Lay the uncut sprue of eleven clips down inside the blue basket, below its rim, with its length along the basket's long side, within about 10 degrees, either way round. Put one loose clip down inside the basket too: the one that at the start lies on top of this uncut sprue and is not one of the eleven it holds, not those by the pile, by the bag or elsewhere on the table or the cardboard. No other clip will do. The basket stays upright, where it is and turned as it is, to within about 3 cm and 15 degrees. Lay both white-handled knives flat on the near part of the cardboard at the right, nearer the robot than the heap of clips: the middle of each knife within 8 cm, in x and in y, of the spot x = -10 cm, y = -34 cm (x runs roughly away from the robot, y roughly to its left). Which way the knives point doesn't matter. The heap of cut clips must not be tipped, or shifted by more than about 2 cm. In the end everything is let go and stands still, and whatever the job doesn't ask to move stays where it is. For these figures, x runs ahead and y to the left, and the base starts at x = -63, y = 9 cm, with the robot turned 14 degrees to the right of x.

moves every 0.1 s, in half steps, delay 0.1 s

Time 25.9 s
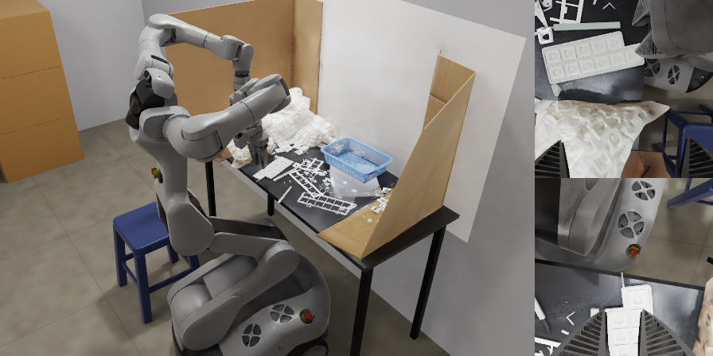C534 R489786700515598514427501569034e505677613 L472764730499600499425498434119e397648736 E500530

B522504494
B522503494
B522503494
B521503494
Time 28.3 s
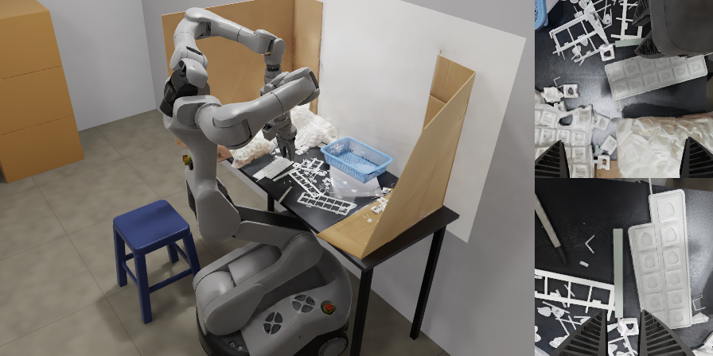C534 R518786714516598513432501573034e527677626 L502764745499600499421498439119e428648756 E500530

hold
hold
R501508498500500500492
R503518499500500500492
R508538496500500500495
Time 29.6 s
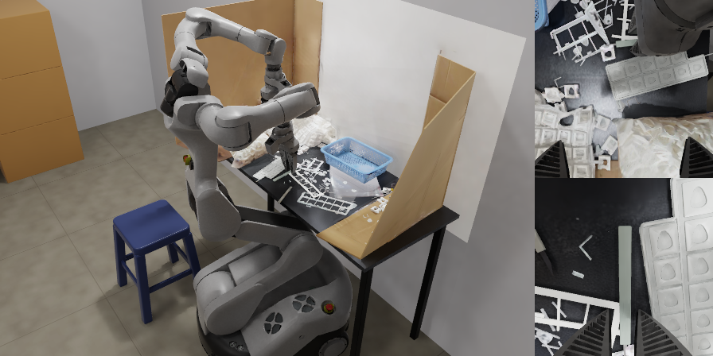C534 R520802713516598513432501573026e527690625 L502764745499600499421498439119e428648756 E500530

R500506500e499518496
R500506500500500500493e499520496
R497506497500500500493
R499504497500500500492
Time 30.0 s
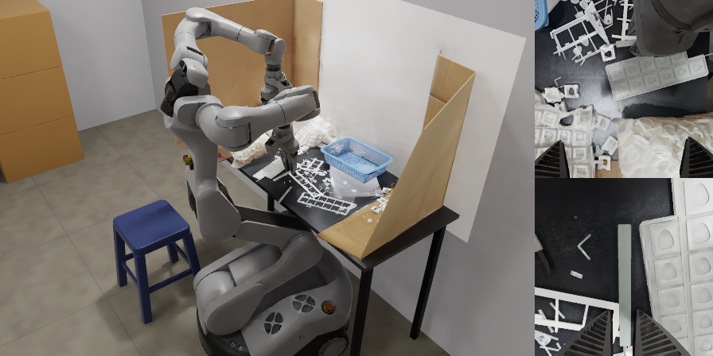C534 R521803713516598513432501574021e527692625 L502764745499600499421498439119e428648756 E500530

R498504499500500500495
R499504497500500500493
R499504497500500500495
R499502497
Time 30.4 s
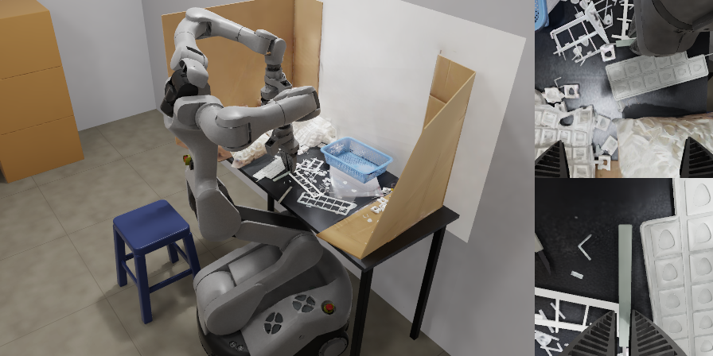C534 R520803713516598513432501573013e527692625 L503764745499600499421498439119e428648756 E500530

hold
hold
Re499512497
R500502500500500500494e499514497
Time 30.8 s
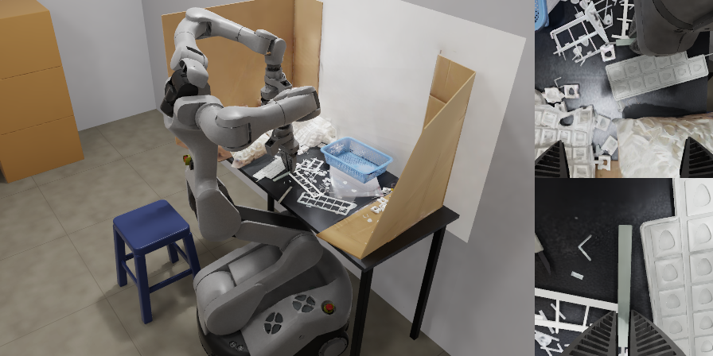C534 R520803713516598513432501574011e528692625 L503764745499600499421498439119e428648756 E500530

R498504499500500500494
R499488497499500502490
R501474498499500502491
R507450492500500500491
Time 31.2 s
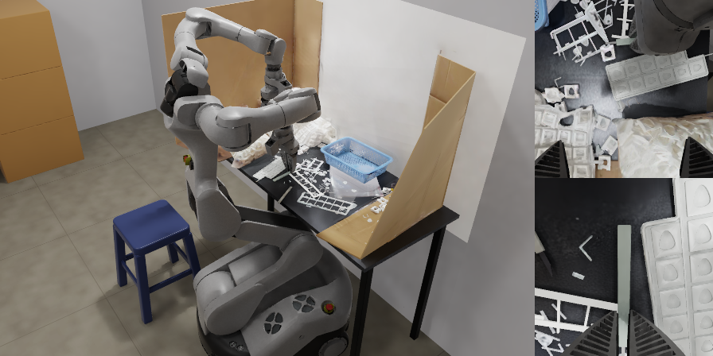C534 R520802713516598513432501574010e528692624 L503764744499600499421498439119e428648756 E500530

R514434486
R517440487
R516456491
R508476495
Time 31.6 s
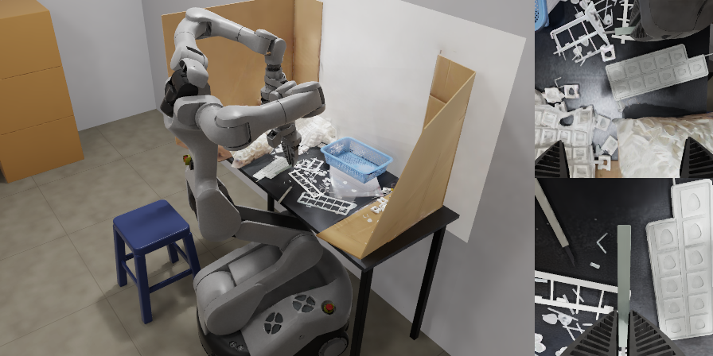C534 R522792711516598513432501574010e531686621 L503764744499600499421498439119e428648756 E500530

R503488499e499482502
R500494500e499486504
R502496501
hold
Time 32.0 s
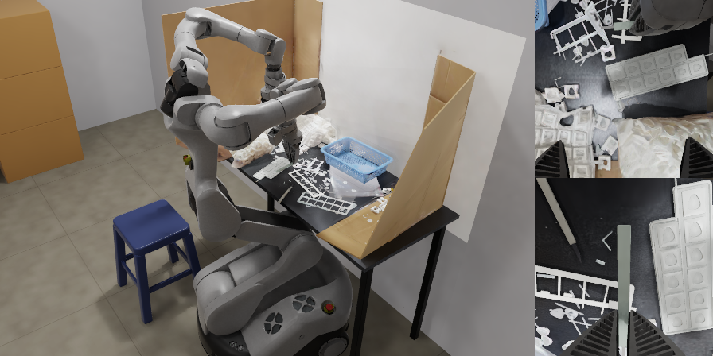C534 R523789710516598513432501574010e531683620 L503764744499600499421498439119e428648756 E500530

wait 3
R509498488
R518498475
R540498448
R557500429
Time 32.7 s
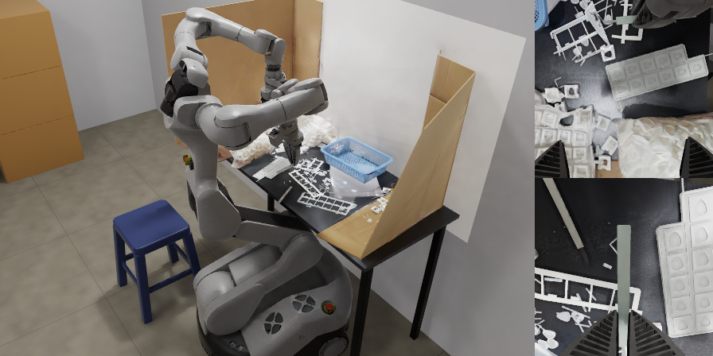C534 R524789706515598513432501573010e534682616 L503764744499600499421498439119e428648756 E500530

R576498408e538464414
R583496394501504498491e535464398
R587492389
R583494388500504500491
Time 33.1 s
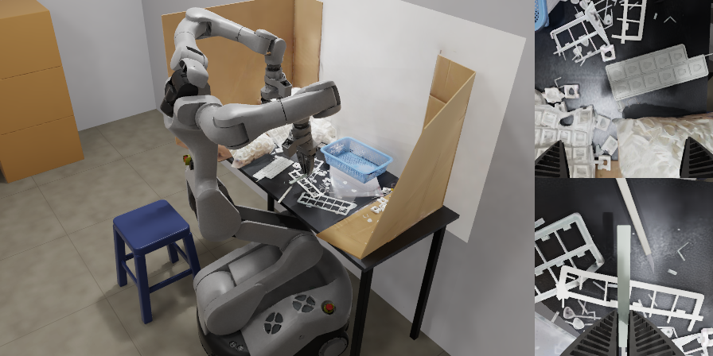C534 R538790687516598513433501574010e540677599 L503764744499600499421498439119e428648756 E500530

R584494386
R583492388500504500491
R583494388
R583494388501504498491e487506395
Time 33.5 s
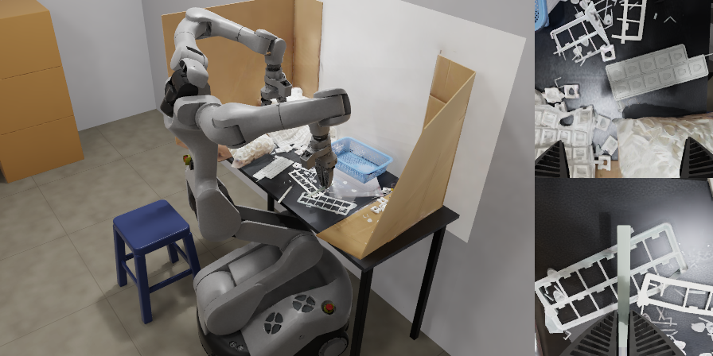C534 R555789664516598512435501576010e542673578 L503764744499600499421498439119e428648756 E500530

R582494385500506500491e481512400
R578498386
R583500383
R583498383
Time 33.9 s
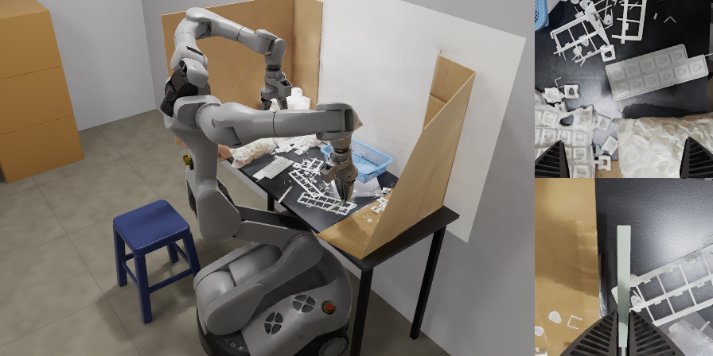C534 R571789641516598512436501577010e539675560 L503764744499600499421498439119e428648756 E500530

R577512387
R572526394
R545546429
R517562459e495540490
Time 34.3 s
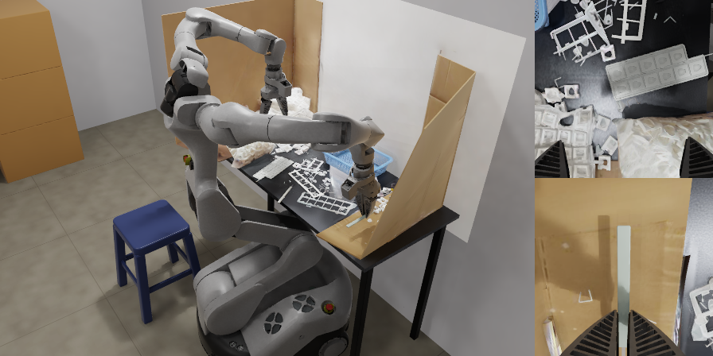C534 R586792621517598512436501577010e535677550 L503764744499600499421498439119e428648756 E500530

R502550484e498534495
R498532493
R501516498500500500521
R504506501501500498521
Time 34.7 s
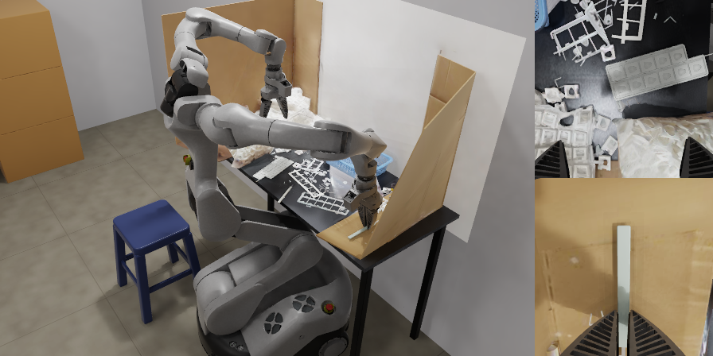C534 R587800618516598512437501577011e534682549 L503764744499600499421498439119e428648756 E500530

R504502501501500498517
hold
hold
hold
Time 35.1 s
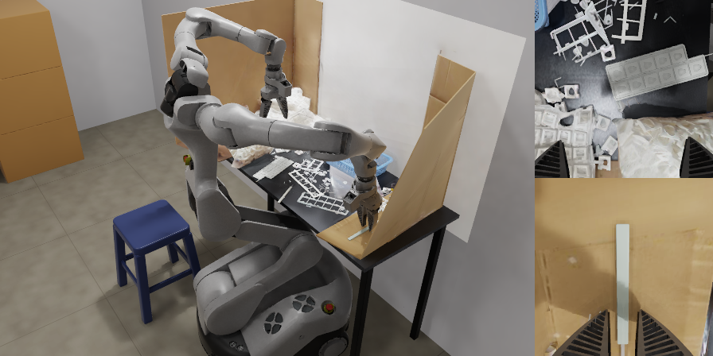C534 R587801618516598512437501577028e534683548 L503764744499600499421498439119e428648756 E500530

hold
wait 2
R500486500
R500472500
R488446510
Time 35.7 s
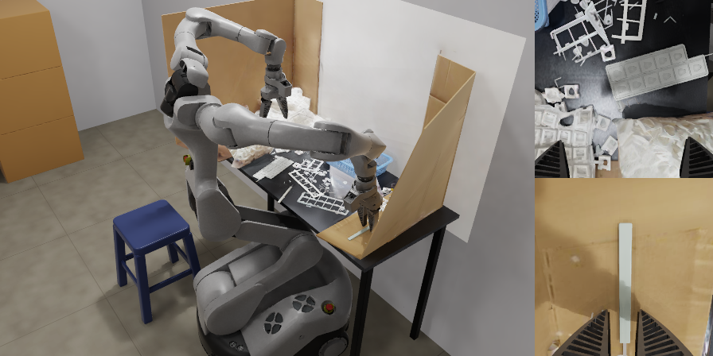C534 R587799618517598512437502577028e534682548 L503764744499600499421498439119e428648756 E500530

R474430518
R443442545502498501508
R415462565502496501508
R400480577502488501500
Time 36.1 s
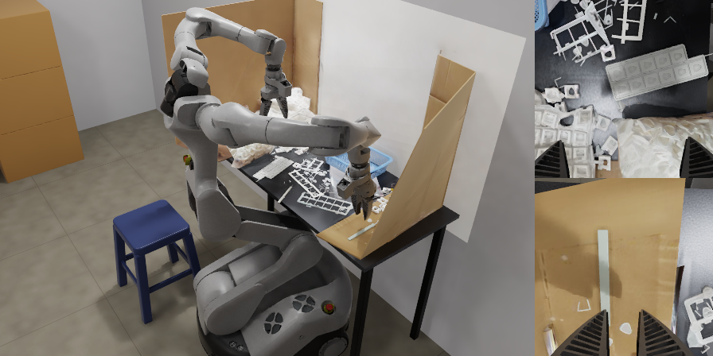C534 R579789623517598512436502577033e534677547 L503764744499600499421498439119e428648756 E500530

R399490578500482500500
R395496579500478500500
R393498578500476500500e520510539
R390502575499476502500e521514548
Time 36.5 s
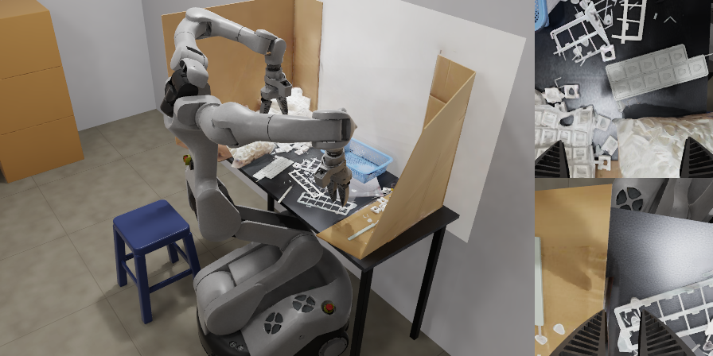C534 R560786639516598514427502569035e536675553 L503764744499600499421498439119e428648756 E500530

R385510571499478504500
R386506574499478504500
R386504574499476502500
R389506573499476502500
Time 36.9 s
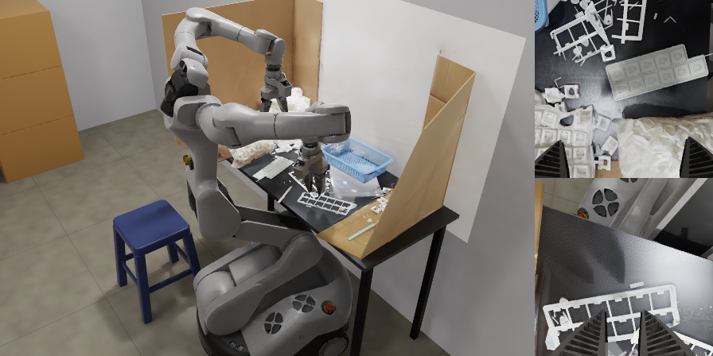C534 R538787655513598517417502556035e540677565 L503764744499600499421498439119e428648756 E500530

R389510573499478502500
R406518560499484502500
R417526549497490501500
R444530531
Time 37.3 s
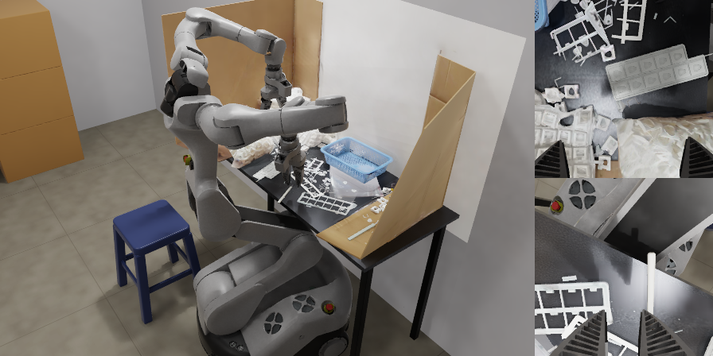C534 R520789668511598518411502545035e543679581 L503764744499600499421498439119e428648756 E500530

R463530519
R483518505
R494508500
R501504498
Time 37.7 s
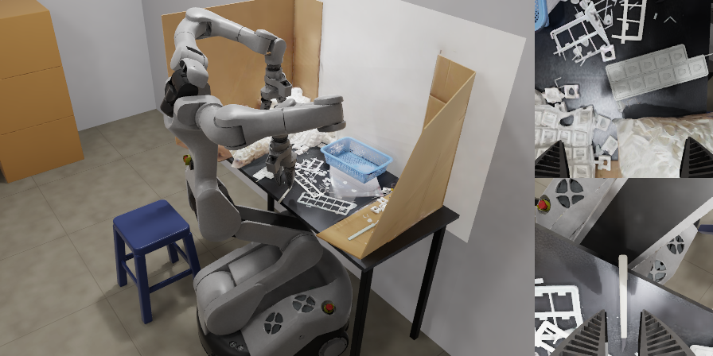C534 R513792672510598518410501544035e542682588 L503764744499600499421498439119e428648756 E500530

R501504496
R503502497
R501502496
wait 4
R500510500500500500495
R500518500500498500495
R499530502
R496540501
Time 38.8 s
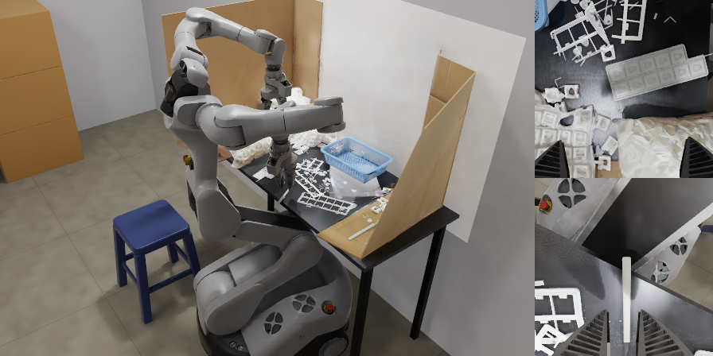C534 R514795672511598518410502544030e542684588 L503764744499600499421498439119e428648756 E500530

R494536500
R493526502
R495516502
R495510502
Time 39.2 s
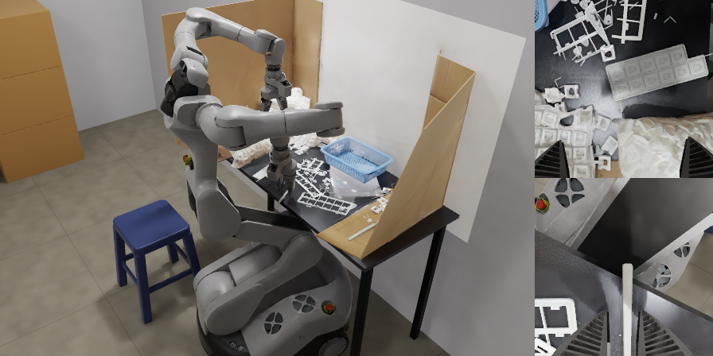C534 R514801671511598517410502544030e542687589 L503764744499600499421498439119e428648756 E500530

R495506502501500503494
R497506503501500503494
R499504502500500500492
R497504501500500500495
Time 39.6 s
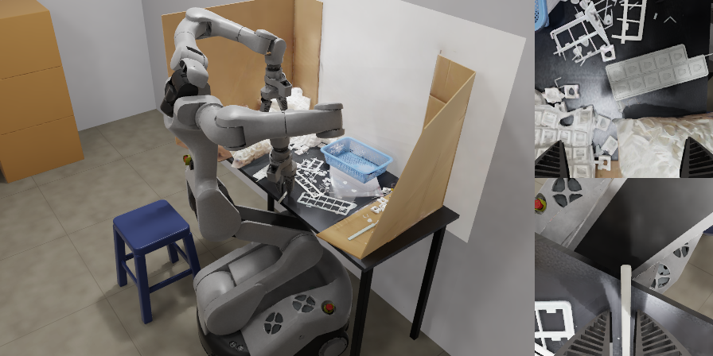C534 R514802672510598518410502544023e542688589 L503764744499600499421498439119e428648756 E500530

R497504501500500500493
R497504501500500500495
R497502501500500500493
R498500499
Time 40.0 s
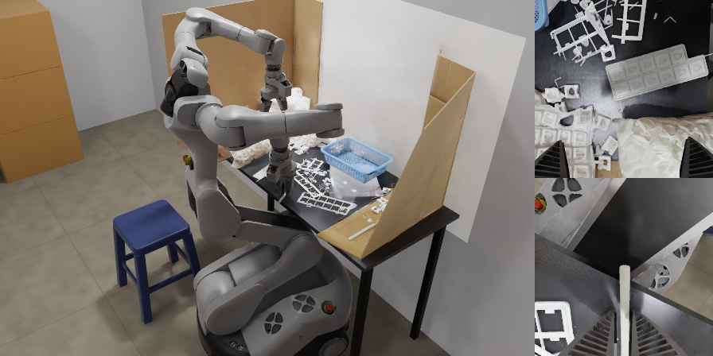C534 R513803672510598518410502544015e542688589 L503764744499600499421498439119e428648756 E500530

hold
hold
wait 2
R500500500500500500494
R500500500500500500494
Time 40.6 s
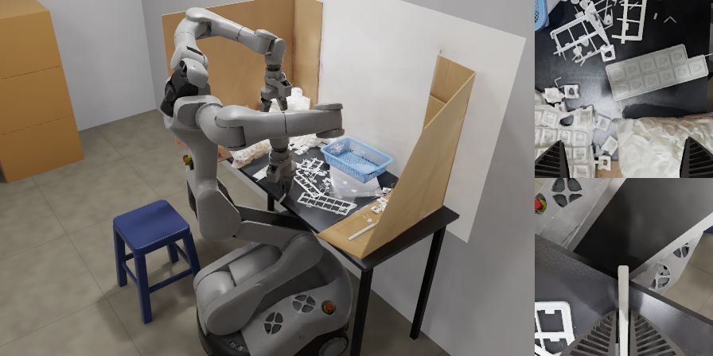C534 R513803672511598518410502544011e542688589 L503764744499600499421498439119e428648756 E500530

R500486500500500500490
R500474500500500500491
R501450503502500501491
R501434503
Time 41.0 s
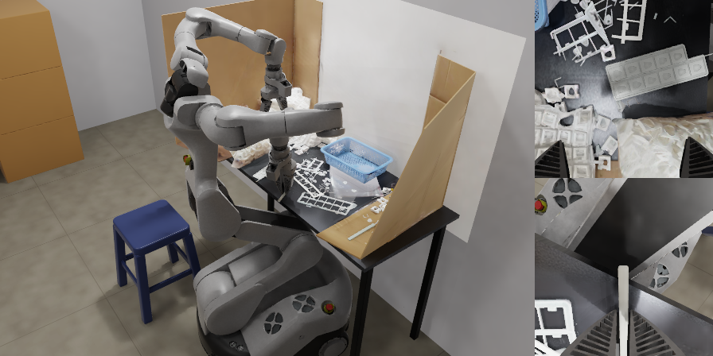C534 R513801671510598518410502544010e542687588 L503764744499600499421498439119e428648756 E500530

R504440501
R506456502
R504476501e499472502
R502490501e501482504
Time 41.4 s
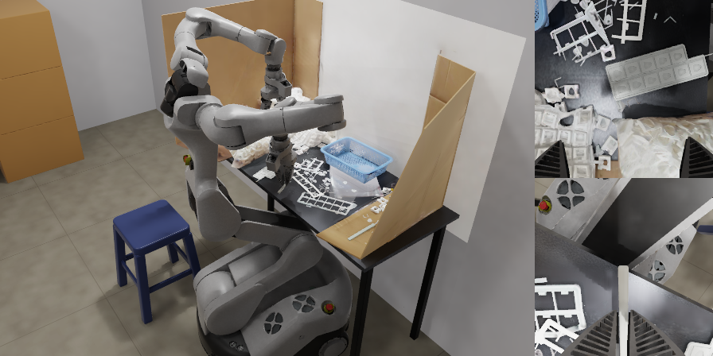C534 R513790672510598518410501544010e543681587 L503764744499600499421498439119e428648756 E500530

R498496499
R497498501
hold
hold
hold
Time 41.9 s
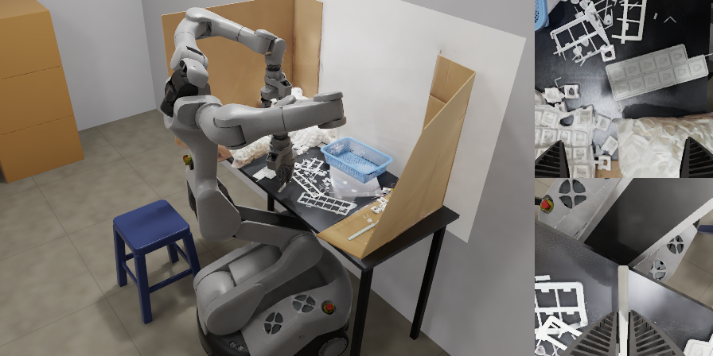C534 R513789672510598518410502544010e543679587 L503764744499600499421498439119e428648756 E500530

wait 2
R512500491
R524500481
R548498460500506500491
R566498447500512500491
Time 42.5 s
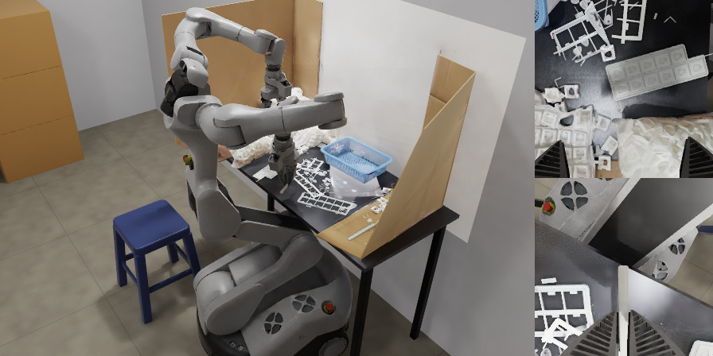C534 R516789669510598518411501545010e542678583 L503764744499600499421498439119e428648756 E500530

R588496432501522498491
R601494422501528498491
R606494417500530500491
R609494416501530498491
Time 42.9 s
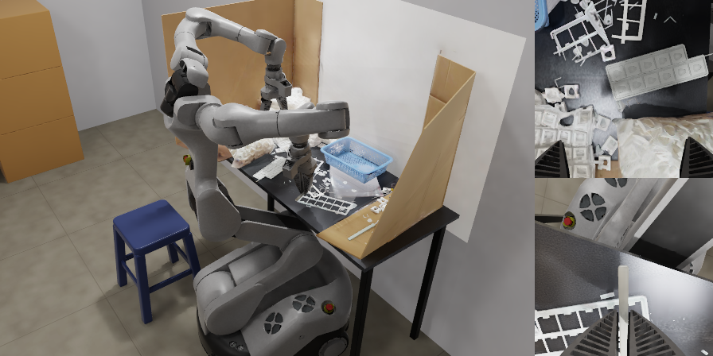C534 R533789654512598516419501559010e541677566 L503764744499600499421498439119e428648756 E500530

R612494415501530498491
R609494416501532498491
R612496415501524498491e470520436
R608500413501514498491e471524445
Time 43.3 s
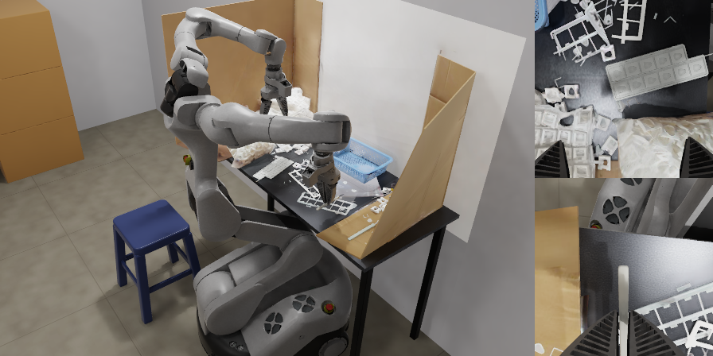C534 R555789638516598513433501574010e535678551 L503764744499600499421498439119e428648756 E500530

R596520418500508500491
R587534425
R553548449
R521558471
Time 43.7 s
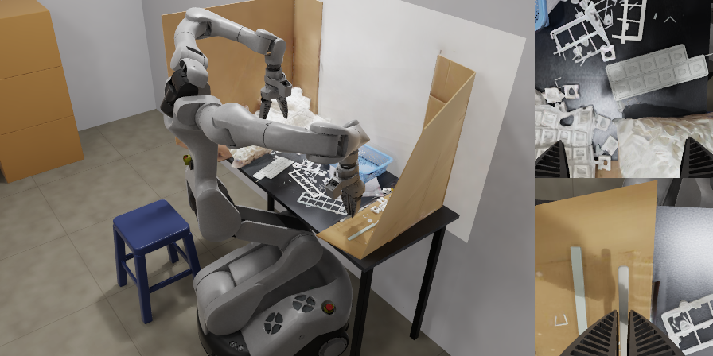C534 R574792624517598513437501578010e531682544 L503764744499600499421498439119e428648756 E500530

R500546487
R499528496
R501514498498498499521
R501508496498498499521
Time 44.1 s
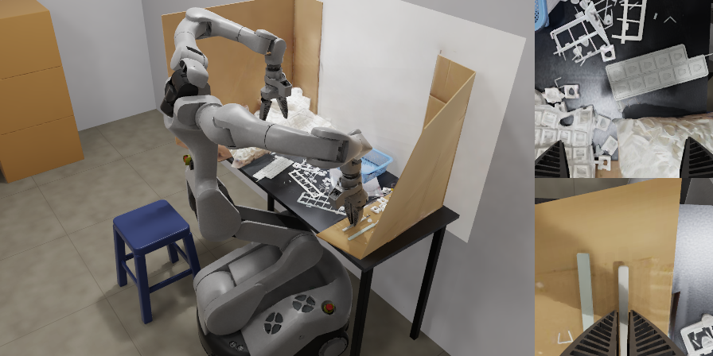C534 R575799621517598513437501578011e531685544 L503764744499600499421498439119e428648756 E500530

R501506498500500500517
R499504496
R501504496
R501504496
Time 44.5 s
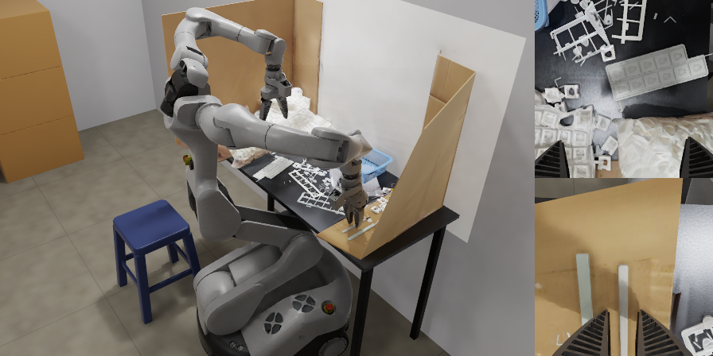C534 R575800621517598513437501578028e532685544 L503764744499600499421498439119e428648756 E500530

hold
hold
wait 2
R500486500 L501510485498504499483
R500474500 L501520473496510499483
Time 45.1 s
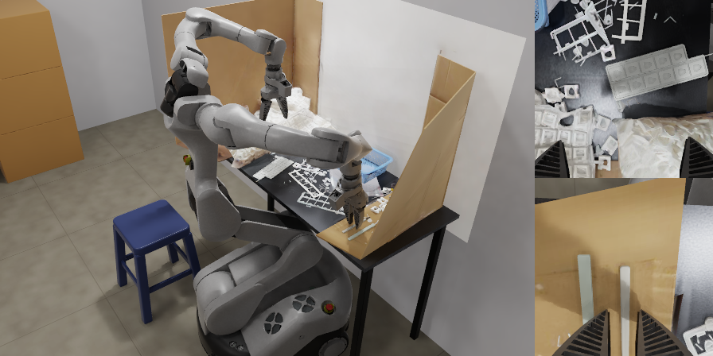C534 R575800621517598512437501578028e531685544 L503764744499600499420499440114e428649756 E500530

R500446500498500499540 L498532453491536497495
R500424500498500499540 L498538442486558493500e476510502
R505414504501498498533 L503532437482568491500e481504500
R505412504501498498516 L524518451483570488500
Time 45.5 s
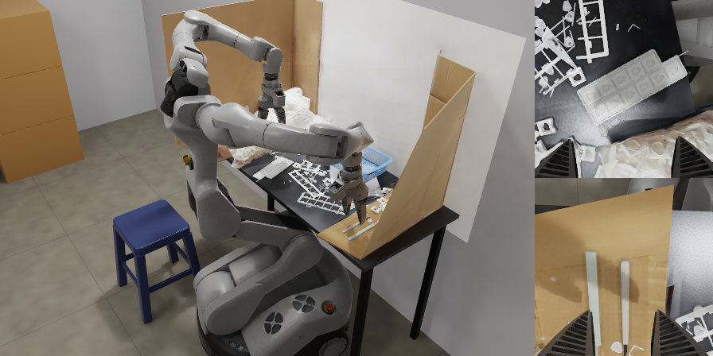C534 R575790620516598512437501578068e531681543 L500773734499600491406496465102e426651757 E500530

R503432503500500500508 L508532454481570495500
R505450504 L494546453478570501500
R504472501 L488556457481570506500e594492493
R504486501 L486562461482570508500e622496487
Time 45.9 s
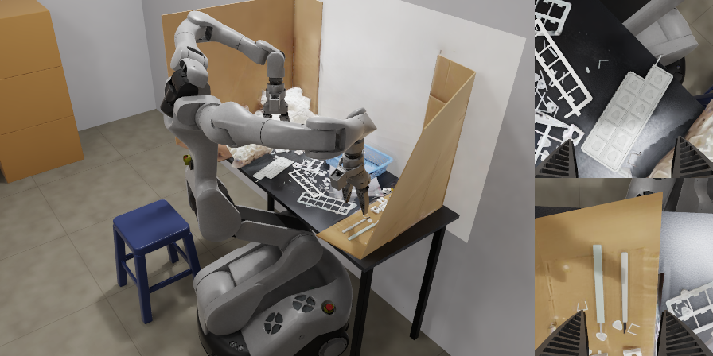C534 R575780621516598512437501578078e530676542 L503777726498598479400500509102e430652757 E500530

R502494501 L483570464483568513500
R501494503 L479576469482566515500
R501494503 L478570477490544511500
R499494502 L481560482495522507500
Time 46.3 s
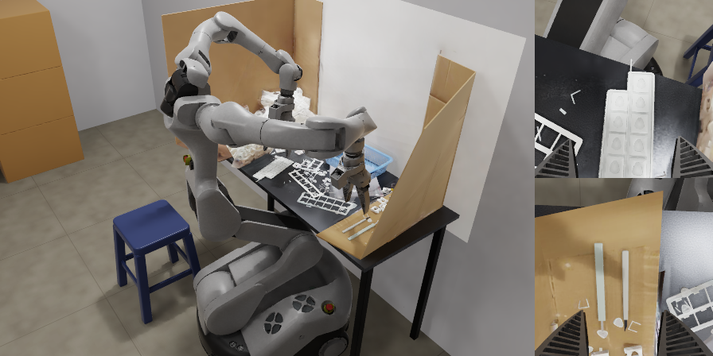C534 R575779621516598512437501578078e530676542 L503789720480594472418500557102e456654753 E500530

R500496500 L491530490499508504500
L495510496
hold
hold
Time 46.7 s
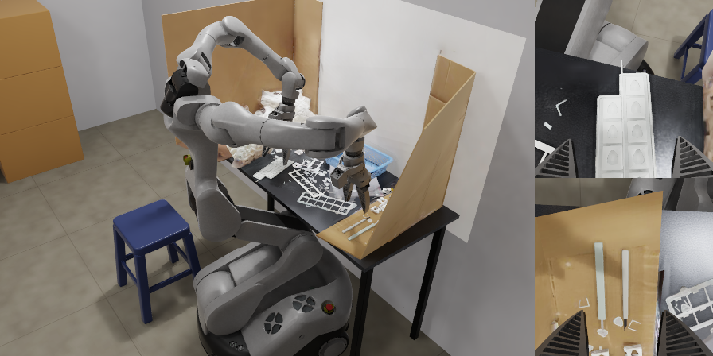C534 R575778621516598512437501578078e530676542 L501795718476593473422498563102e463658751 E500530

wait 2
L498510499500500500495
L498520499500500500495
L500534500
L500544500
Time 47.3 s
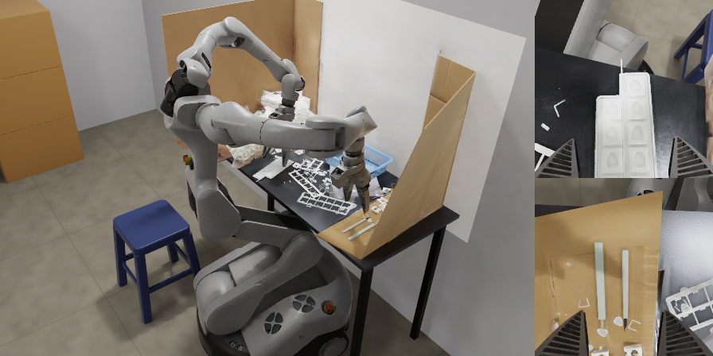C534 R575778621516598512437501578078e530675542 L501797718476593473422498563096e464659751 E500530

L499540502
L499530502
L500518500
L500510500
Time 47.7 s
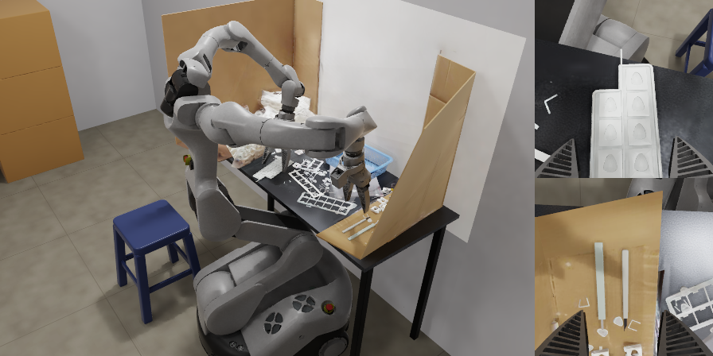C534 R575778621516598512437501578078e530675542 L501804718476593473422498563096e467663750 E500530

L501506503
L503506503
L503504503501500498460
L503502503501500498460
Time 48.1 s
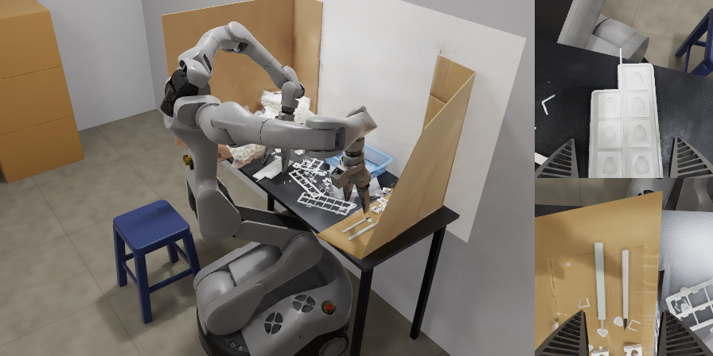C534 R575778621516598512437501578078e530675542 L501805718476593473422498563086e467663750 E500530

L502502501500500500460
L502502501500500500460
L501502503500500500460
L502500501500500500460
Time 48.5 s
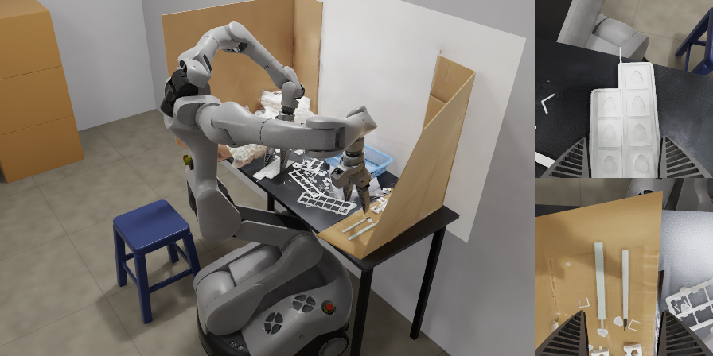C534 R575778621516598512437501578078e530675542 L501805718476593473422498563073e467663750 E500530

L502486501
L501472503
L500446500
L500430500
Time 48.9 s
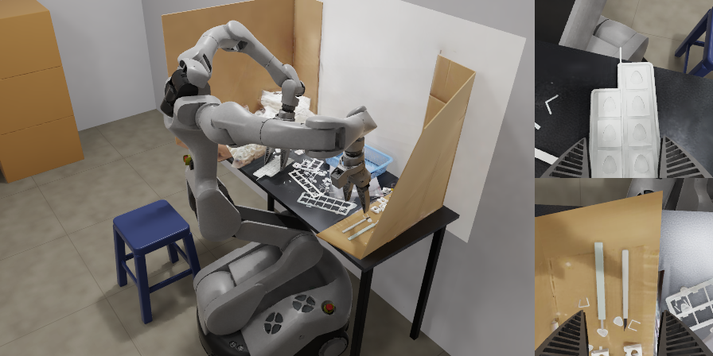C534 R575778621516598512437501578078e530675542 L501802718476593473422498563073e466662750 E500530

L504438499
L506454502
L501476503
L500492500
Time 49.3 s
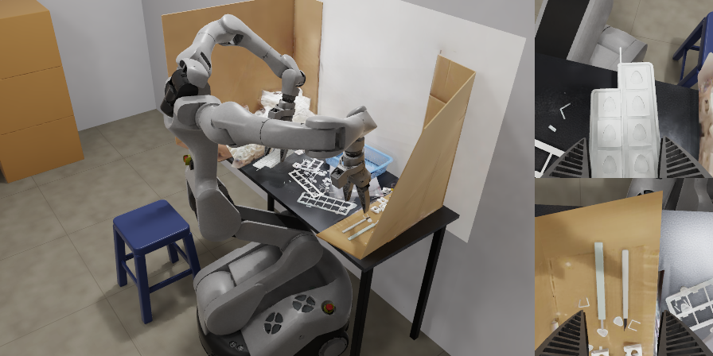C534 R575778621516598512437501578078e530675542 L501791718476593473422498563073e462656751 E500530

L498498499
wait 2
L512490502500498500490
L527482501500496500490
L558468504501480498490
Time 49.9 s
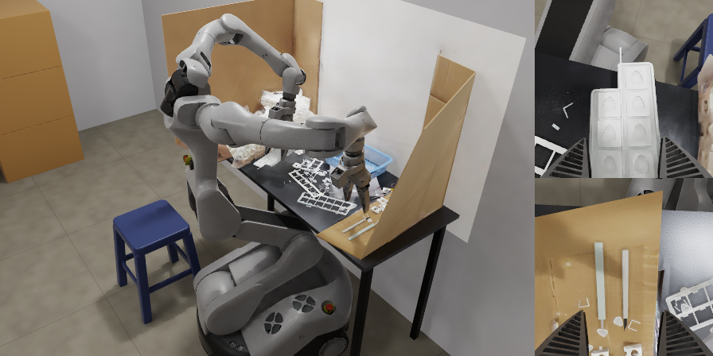C534 R575778621516598512437501578078e530675542 L503789718476593472422499562073e462655751 E500530

L575458504500466500490
L594458510502448501490e516472480
L602464511502434501490e513470481
L612476513505430498490
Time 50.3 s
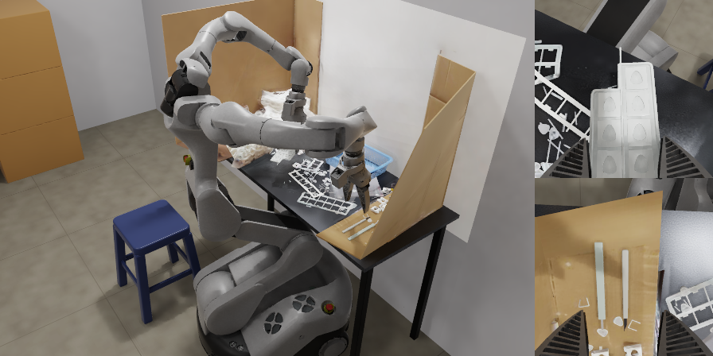C534 R575778621516598512437501578078e530675542 L518781717485593465407498536073e465652748 E500530

L614488514503430499490
L613496511503430499490
L609504511502428501490
L605506510502428501490
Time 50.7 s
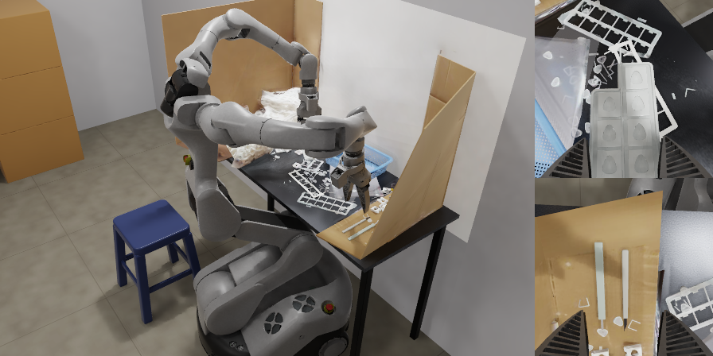C534 R575778621516598512437501578078e530675542 L543778718504593463401499485073e468649745 E500530

L606506513502430501490
L612508513503440503490
L620510516503448503490e567538461
L623524512502472501490e586566444
